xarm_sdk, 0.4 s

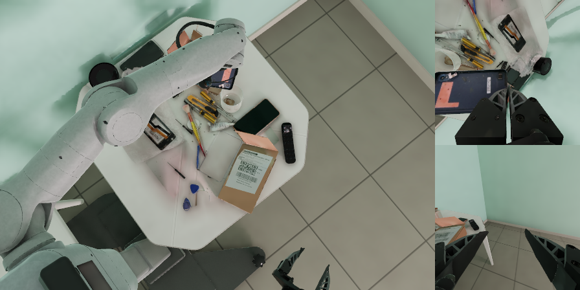R 458 -301 196, 93 25 -28, 26 -96 2, 82. L 519 342 200, -26 36 -89, -69 58 44, 1. Camera 333 -39 1216, 11 14 -98, 79 -61 0
right.set_servo_cartesian([457.7, -301.4, 195.5, 176.4, -73.5, 18.7])
right.set_gripper_position(850)
left.set_servo_cartesian([519.3, 341.6, 199.5, 154.0, 5.5, -132.8])
left.set_gripper_position(7)

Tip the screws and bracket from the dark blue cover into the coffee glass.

left.set_servo_cartesian([551.3, 326.1, 218.9, 142.5, 14.2, -153.2])
left.set_gripper_position(0)
